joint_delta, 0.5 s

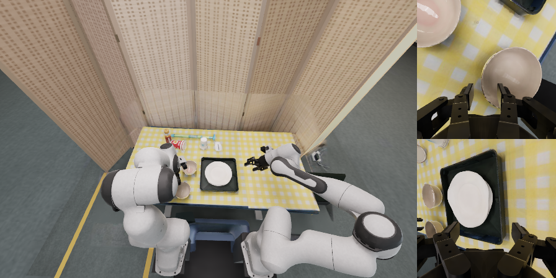R joints 70 -57 -88 -149 -33 136 -26, 427 -230 185, 8 58 -81, -10 -81 -58, 74. L joints 3 -1 1 -155 -9 142 26, 352 258 93, -20 -11 -97, -85 -48 23, 35. Camera -119 53 1151, 63 0 -78, 3 -100 2

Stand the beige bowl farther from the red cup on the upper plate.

R444500562524516423497511 L502507498506495509498501
